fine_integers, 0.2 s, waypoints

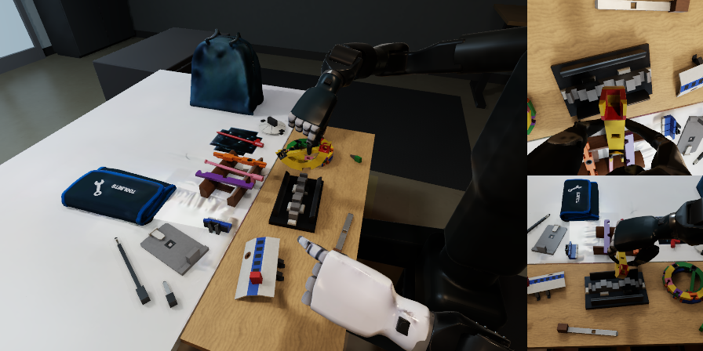R 424 17 158, 12 20 -97, 8 97 22, 18, tips 9 93 176, 9 132 187, -6 89 119, -24 94 123, -44 99 121. L 338 290 168, 52 -70 -49, 82 25 51, 62, tips -14 89 177, -13 171 180, 3 103 116, 23 104 115, 41 111 118. Camera 312 608 570, 28 -72 -63, -93 -36 0
42442,1691,15816,1393,30051,3211,1786,944,9298,17572,945,13234,18702,-581,8915,11868,-2409,9409,12333,-4384,9858,12140,33758,28998,16754,14673,14878,-1844,6210,-1414,8869,17690,-1286,17055,17966,340,10345,11617,2256,10382,11527,4063,11145,11775

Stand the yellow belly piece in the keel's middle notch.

42514,2345,13740,-351,27683,1417,0,949,9310,17569,947,13203,18691,-581,8916,11867,-2408,9410,12327,-4384,9858,12139,30900,34003,15206,13618,16099,1345,6661,-1407,8983,17687,-1284,17015,17972,340,10345,11617,2256,10382,11526,4063,11145,11775
